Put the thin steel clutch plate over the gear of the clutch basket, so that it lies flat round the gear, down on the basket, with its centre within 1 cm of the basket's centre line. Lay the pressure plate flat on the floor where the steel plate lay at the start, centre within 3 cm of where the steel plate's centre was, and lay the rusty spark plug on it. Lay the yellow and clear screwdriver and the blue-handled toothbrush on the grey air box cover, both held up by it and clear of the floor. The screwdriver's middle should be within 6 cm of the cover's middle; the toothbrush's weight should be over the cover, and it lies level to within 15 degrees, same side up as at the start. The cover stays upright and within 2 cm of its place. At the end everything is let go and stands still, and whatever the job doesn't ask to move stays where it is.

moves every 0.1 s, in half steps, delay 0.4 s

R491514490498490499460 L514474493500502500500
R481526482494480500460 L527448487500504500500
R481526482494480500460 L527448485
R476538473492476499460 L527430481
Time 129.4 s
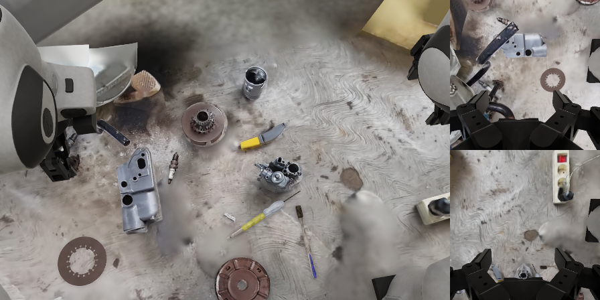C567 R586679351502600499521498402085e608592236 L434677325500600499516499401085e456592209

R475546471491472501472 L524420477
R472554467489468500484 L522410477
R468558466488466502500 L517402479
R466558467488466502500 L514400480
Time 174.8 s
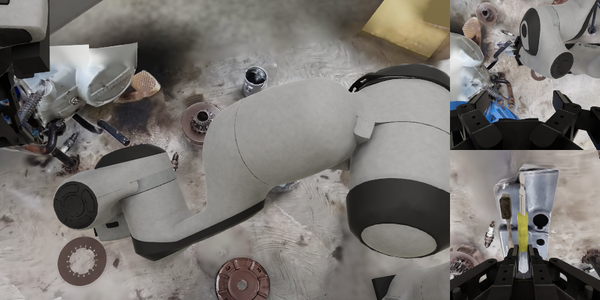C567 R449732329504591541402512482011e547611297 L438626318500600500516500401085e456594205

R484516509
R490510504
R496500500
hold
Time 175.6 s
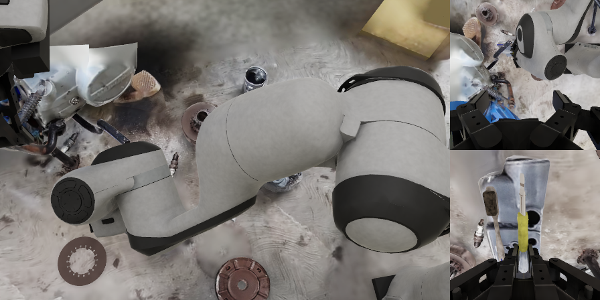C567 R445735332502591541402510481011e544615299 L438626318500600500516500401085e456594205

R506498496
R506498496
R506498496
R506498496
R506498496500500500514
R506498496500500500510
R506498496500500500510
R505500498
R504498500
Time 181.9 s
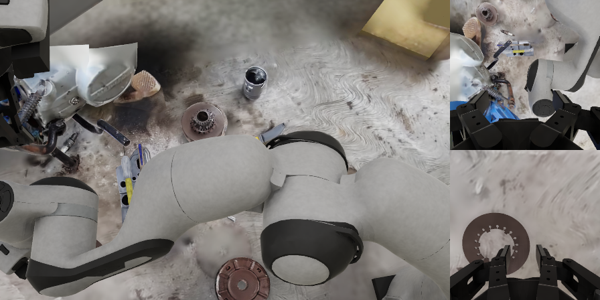C567 R413747296500600499424501565036e526645294 L438626318500600500516500401085e456594205

R504500500
R504500500
R504500500
hold
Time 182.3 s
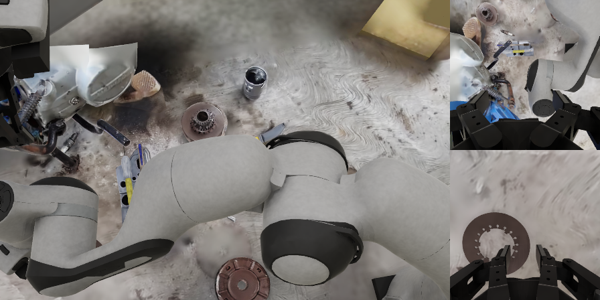C567 R413748296501600499423501564036e526645294 L438626318500600500516500401085e456594205

hold
R501496503
R501496503
R499500497
R498506495
R498508495
R498512495
R495516496
R495520496
R493524497
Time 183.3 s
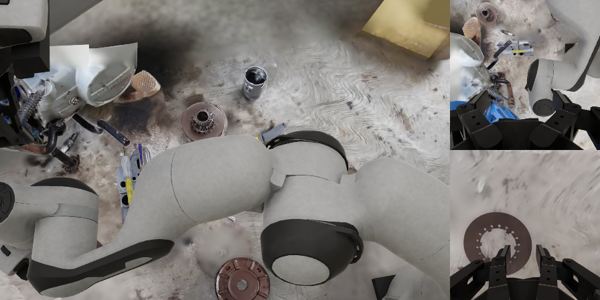C567 R414748296501600499423501564036e526645294 L438626318500600500516500401085e456594205

R492522499
R489518500
R489516500
R488514502
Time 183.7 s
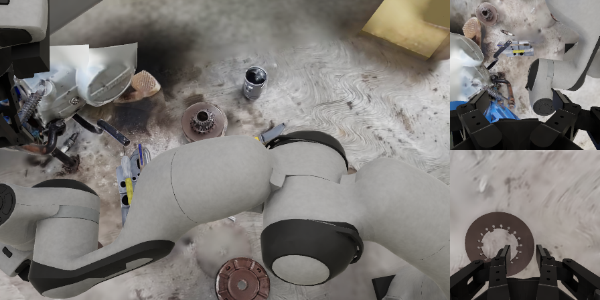C567 R415749295502600499423502564036e526645294 L438626318500600500516500401085e456594205

R488514502
R488514502
R490512503
R490510503
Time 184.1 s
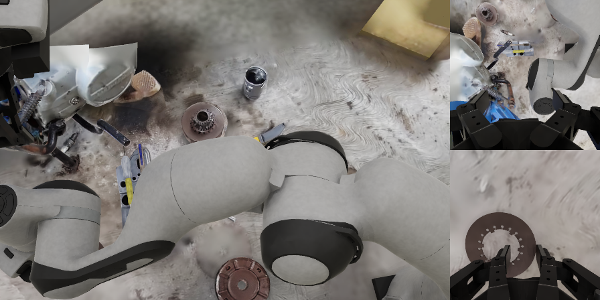C567 R415750295502600499423502564036e526645294 L438626318500600500516500401085e456594205

R491504501
R491500501
R493500501
R496500500
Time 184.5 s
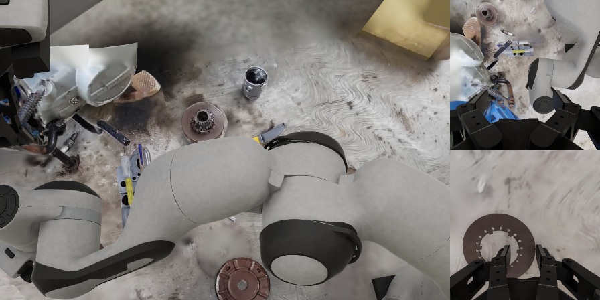C567 R414751295501600498423502564036e526646294 L438626318500600500516500401085e456594205

hold
hold
hold
hold
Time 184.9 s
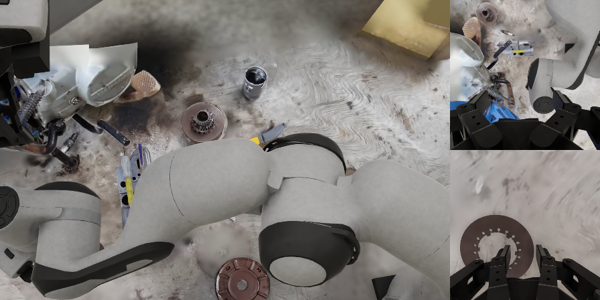C567 R413751295500600499423501564036e525647293 L438626318500600500516500401085e456594205

hold
R502500501500500500464
R502500501500500500464
R502500501500500500465
R504502500500498500475
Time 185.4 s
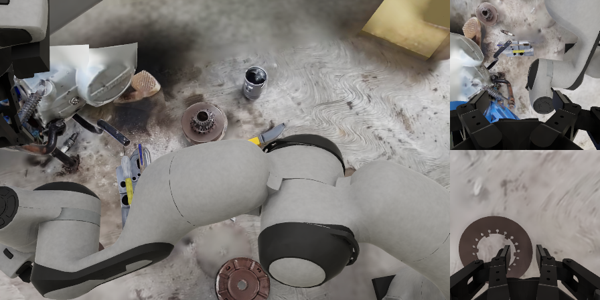C567 R413751295500600499423501564036e525647293 L438626318500600500516500401085e456594205

R504502500500498500475
R504502500500498500475
R504502500
R504502500
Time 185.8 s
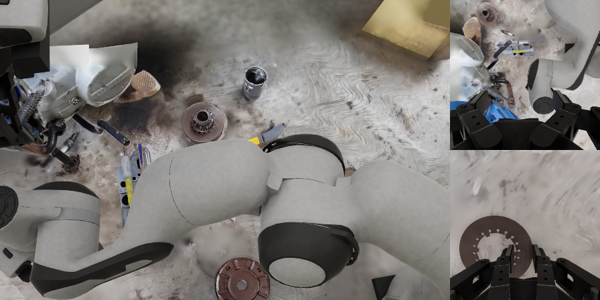C567 R413751295500600499423501564025e526645294 L438626318500600500516500401085e456594205

R504502500
R504502500
R506480500
R509460499500500500490
R529438497496508500490
R551416497493516501490
R575408496488526502490
R595410495485532500490
R607418491483534500490
R587440492486526499490
R590448491486528499490
R592450490485532500490
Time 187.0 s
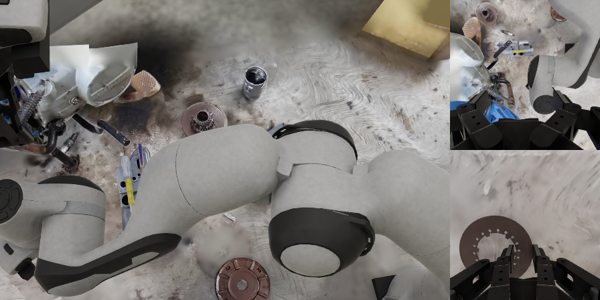C567 R418743294498600495429502570025e530636297 L438626318500600500516500401085e456594205

R597448489483536500490
R578454494487528501490
R584454501489528500490
R587454504489532500490
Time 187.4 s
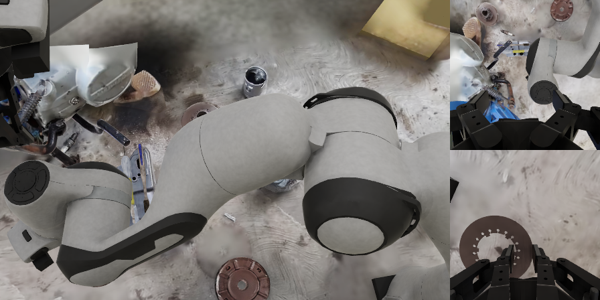C567 R430737294498599489439507579025e539623300 L438626318500600500516500401085e456594205

R597454504489536500490
R579458506491530501490
R585462514495530502490
R587464520497532501490
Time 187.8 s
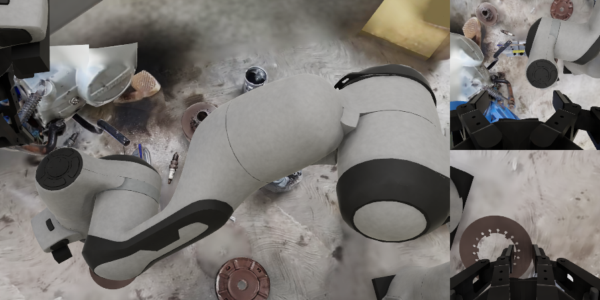C567 R441733294497599484449512585025e547614302 L438626318500600500516500401085e456594205

R594468524497536501490
R578470520497530501490
R578474531501530503490
R577478539505530504490
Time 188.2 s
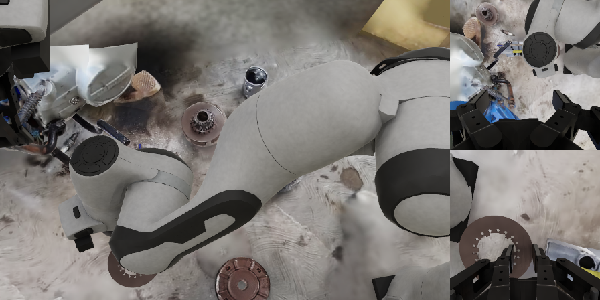C567 R452731296495598482461515591025e555606301 L438626318500600500516500401085e456594205

R580482547507534505490
R566482539505528504490
R565484548507528505490
R564486556509528504490
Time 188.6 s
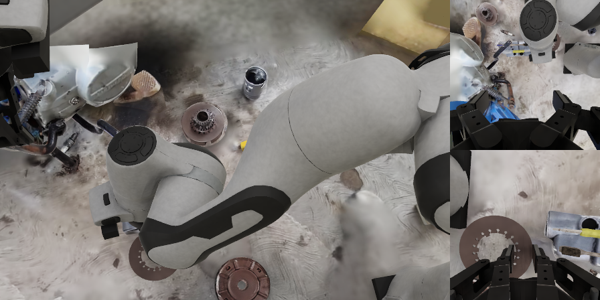C567 R463730300493598483472515595025e562600299 L438626318500600500516500401085e456594205

R566490567511532504490
R554488558509528504490
R551488566509528504490
R549486571509528504490
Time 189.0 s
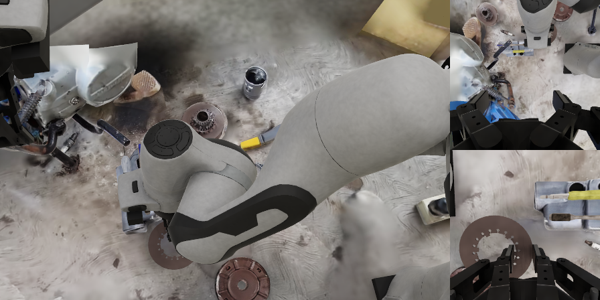C567 R473731306490599487483511598025e567596297 L438626318500600500516500401085e456594205

R551488583511532504490
R541486570509526504490
R538484578507528503490
R534482582507530503490
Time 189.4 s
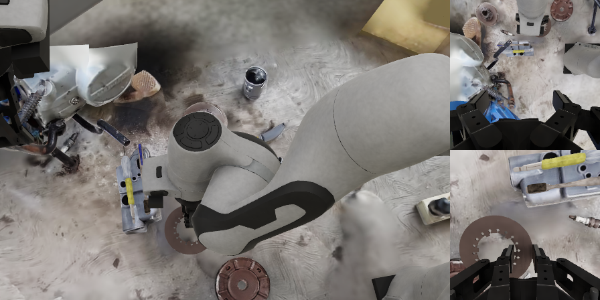C567 R481732315489599492495507600025e571594295 L438626318500600500516500401085e456594205

R536480594508532501490
R528480580506526500490
R524478585504528500490
R518474589503530499490
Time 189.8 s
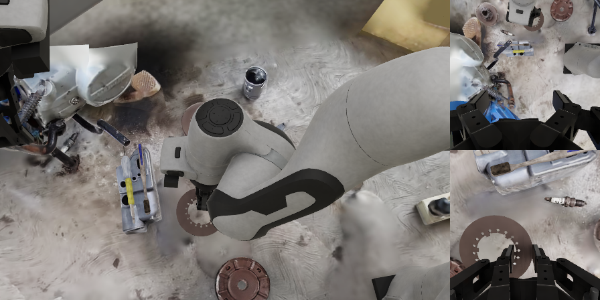C567 R487733325487599496507505600025e573593296 L438626318500600500516500401085e456594205

R516472601503534499490
R510474588501528498490
R504476592500530496490
R498480596499532493490
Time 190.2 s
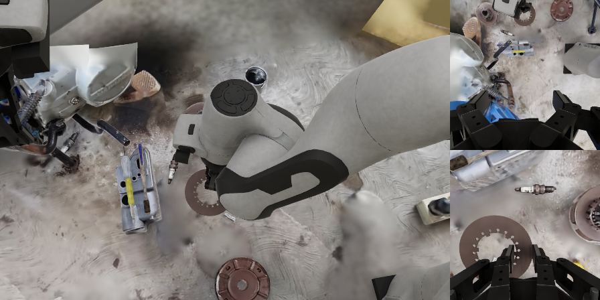C567 R492733336487599499520504598025e575593297 L438626318500600500516500401085e456594205

R494484605497534492490
R490490589496528494490
R484498593496528494490
R481502596497528492490
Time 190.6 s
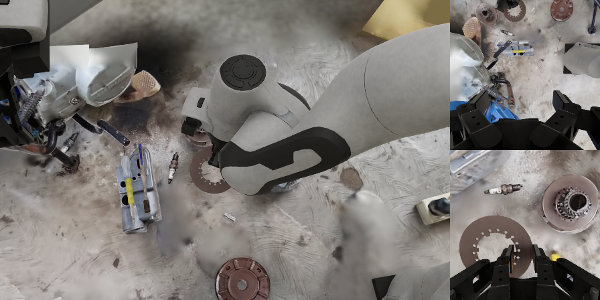C567 R495730348489599501534503594025e576593299 L438626318500600500516500401085e456594205

R480504598497530492490
R481502581497522492490
R477504573499520493490
R477502564499518493490
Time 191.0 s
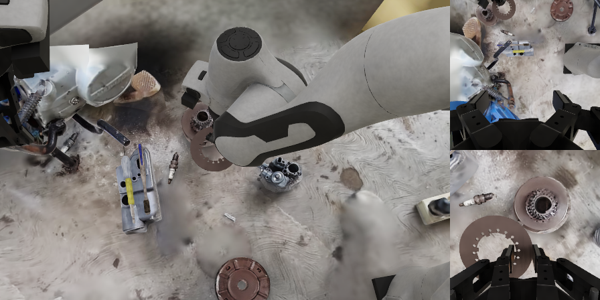C567 R496729359492600500547503588025e575596303 L438626318500600500516500401085e456594205

R477502558500516494490
R478500554500514494490
R480498544501510496490
R482496540501510496490
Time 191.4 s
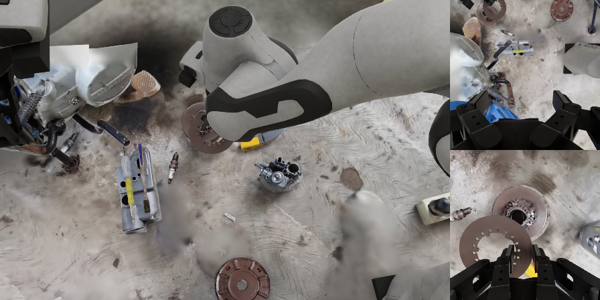C567 R495731368495600499556503583025e572599309 L438626318500600500516500401085e456594205

R483496536501510496490
R485494537502510494490
R484496539502508494490
R484496539502508494490
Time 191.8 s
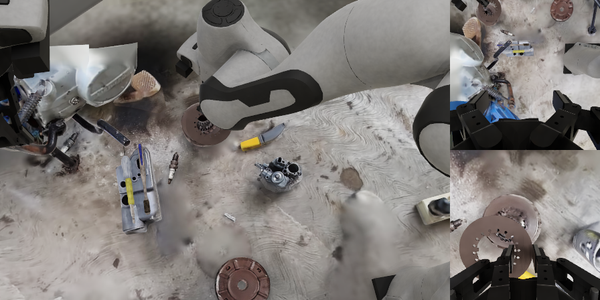C567 R494732372496600499559503581025e570602311 L438626318500600500516500401085e456594205

R484496535501508496490
R486494529501506496490
R488492525
R489490522
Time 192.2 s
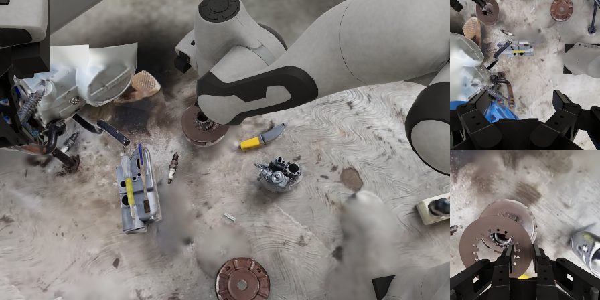C567 R493732375498600499562502579025e569603313 L438626318500600500516500401085e456594205

R490490520
R490490520
R491492516
R493494512
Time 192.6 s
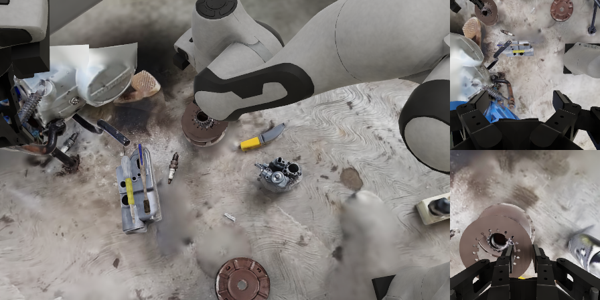C567 R493733376498600499563502578025e568604314 L438626318500600500516500401085e456594205

R496500505
hold
hold
hold
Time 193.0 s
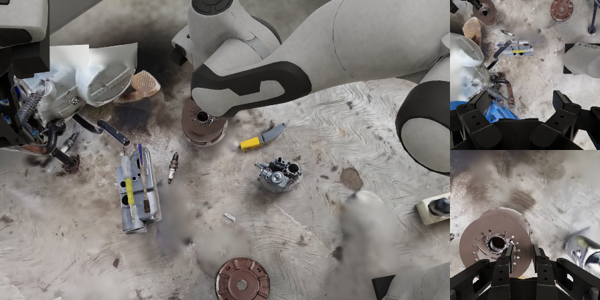C567 R491732379499600500564501577025e568605314 L438626318500600500516500401085e456594205

hold
hold
hold
hold
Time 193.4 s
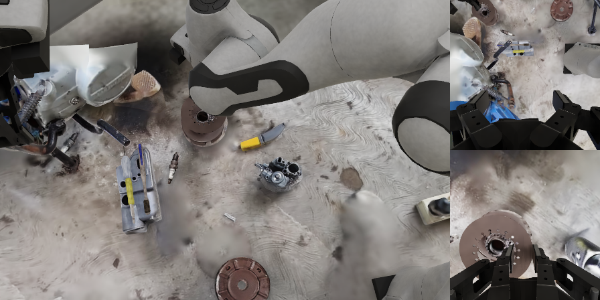C567 R491732379500600499564501577025e567606315 L438626318500600500516500401085e456594205

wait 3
R503506499
R505512498
R505516498
R505522498
R505526498
R503522499
R502520501
R502518501
R502518501
R502518501
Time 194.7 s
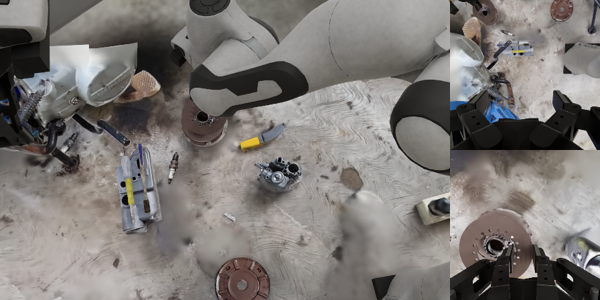C567 R492734379500600499564500577025e567606315 L438626318500600500516500401085e456594205

R502516501
R500514500
R500510500
R500508500
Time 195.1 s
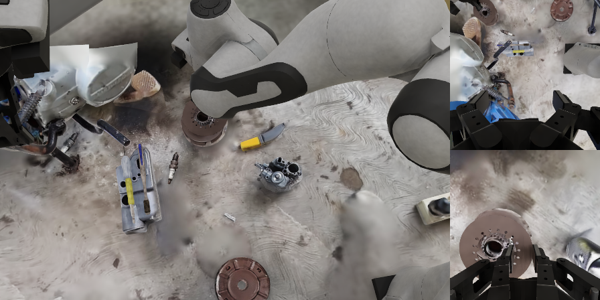C567 R492736379500600499564501577025e566607316 L438626318500600500516500401085e456594205

R500508500
R500508500
R503508499
R503506499
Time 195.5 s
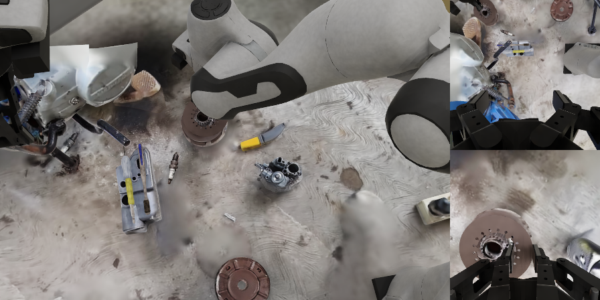C567 R492736379500600499564501577025e566607316 L438626318500600500516500401085e456594205

R503504499
hold
hold
R503502499502500501514
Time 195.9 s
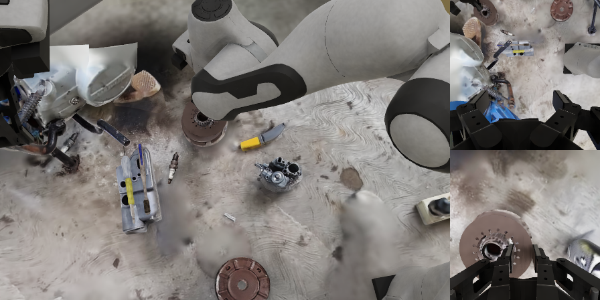C567 R492737379500600500564501577025e566607316 L438626318500600500516500401085e456594205

hold
hold
R503502499500500500496
R497500492498500499490
R497500492498500499490
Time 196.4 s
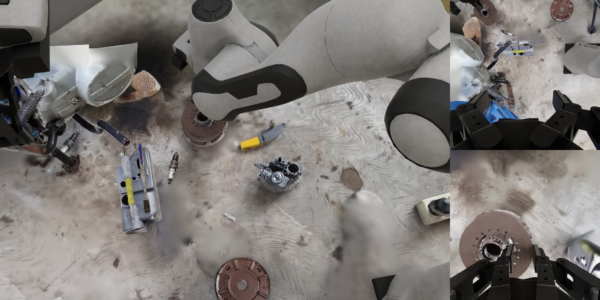C567 R492737379499600500564500577030e566607316 L438626318500600500516500401085e456594205

R503502499
R504502500
hold
hold
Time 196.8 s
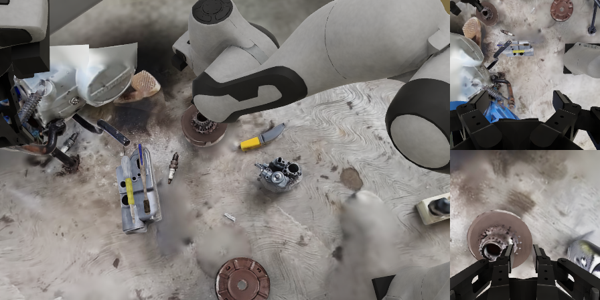C567 R492737379499600501564500577029e566607316 L438626318500600500516500401085e456594205

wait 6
R506480496
R507458492496502499500
R512450464494508500534
R512440438490514503534
R503444439493512506534
R503450417491514505522
R504458405490518504511
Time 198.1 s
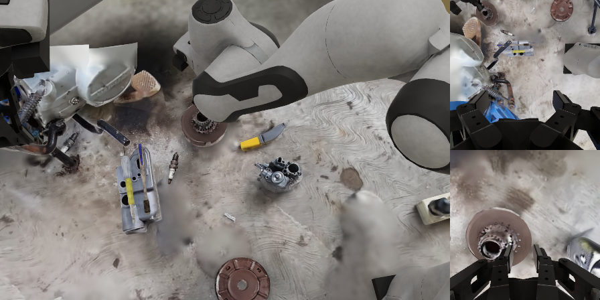C567 R494736378502600499565500576029e567606315 L438626318500600500516500401085e456594205

R509464396488520504500
R508468415491516505500
R510468416491516505500
R511470412491520505500
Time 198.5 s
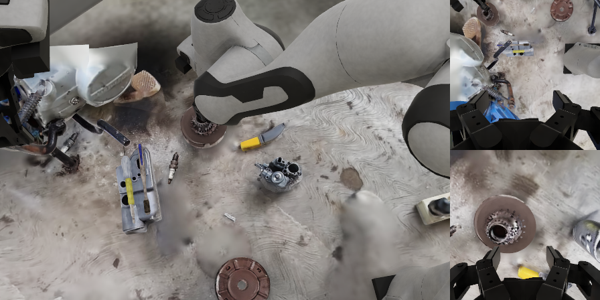C567 R495733369501600495570503571063e569602311 L438626318500600500516500401085e456594205

R513470404490522504500
R508472421494518504500
R510472420494516504500
R512474416491518505500
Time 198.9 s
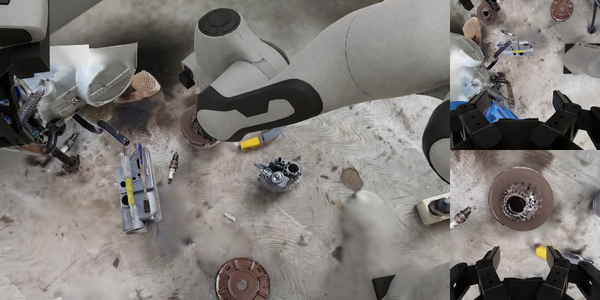C567 R497732357501599488576507565063e571598306 L438626318500600500516500401085e456594205

R514476406490522504500
R511478425494518504500
R515480424494518504500
R515484420494520504500
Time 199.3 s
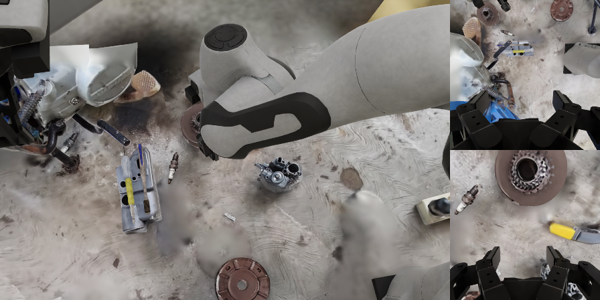C567 R500731345501598483582509557063e574595302 L438626318500600500516500401085e456594205

R519486410492522503500
R514486428497516503500
R514490428497516503500
R513492423497520503500
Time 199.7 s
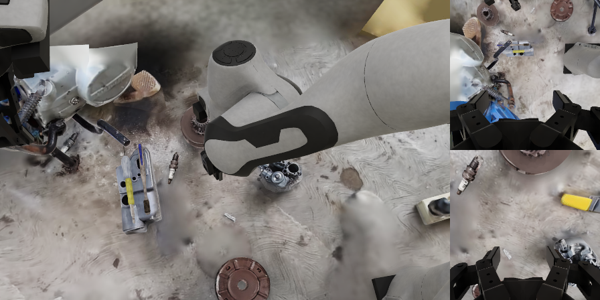C567 R503732333501597476587512549063e576593297 L438626318500600500516500401085e456594205

R513496413493522501500
R510494431497518503500
R511496429497516503500
R510496426497518503500
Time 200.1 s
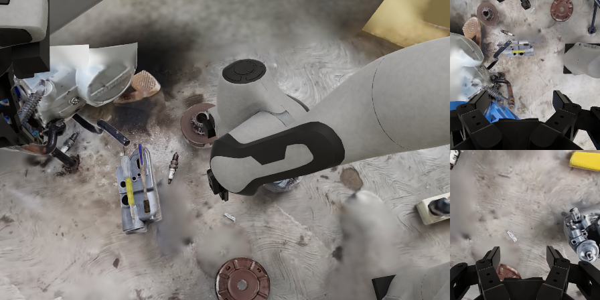C567 R507733321500596470591512540063e577591293 L438626318500600500516500401085e456594205

R512498416496520500500
R510494433497516501500
R509496430498518499500
R510496426496520500500
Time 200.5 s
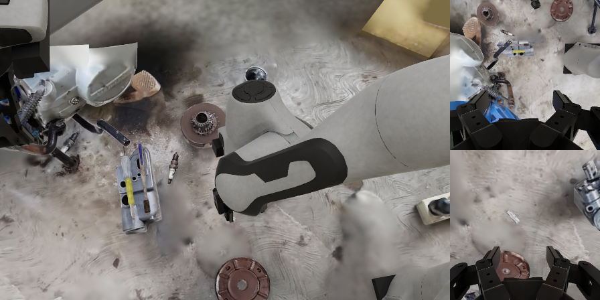C567 R510735310499594465594513531063e578590290 L438626318500600500516500401085e456594205

R511498418496520500500
R508496436497516501500
R508496436500514500500
R506496442500516500500
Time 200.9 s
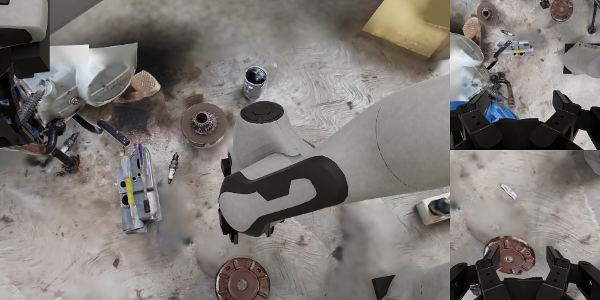C567 R513737298499591459597511522063e578589287 L438626318500600500516500401085e456594205

R505498444500516500500
R503496460502512501500
R500498468502510501500
R497500475504508501500
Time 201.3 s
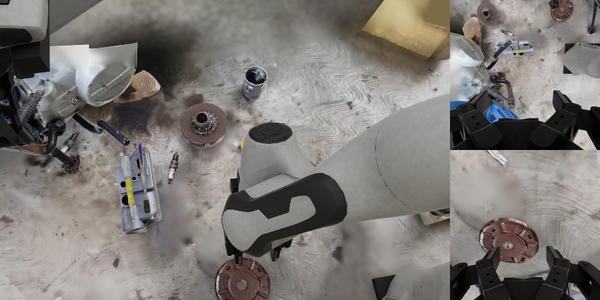C567 R515739287498589454599509514063e578588284 L438626318500600500516500401085e456594205

R494502476503508503500
R494502478503508503500
R493502484503506503500
R491506490505504504500
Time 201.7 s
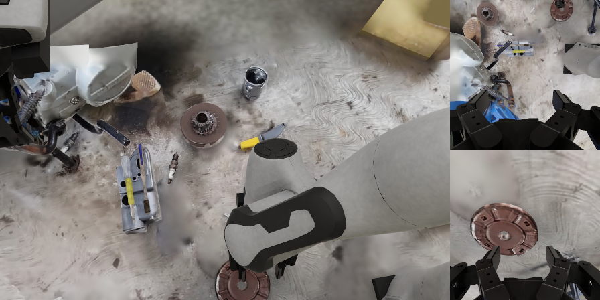C567 R517740280498588452599507509063e578588283 L438626318500600500516500401085e456594205

R489510496505504504500
R487514495505502504500
R487518495
R485518494
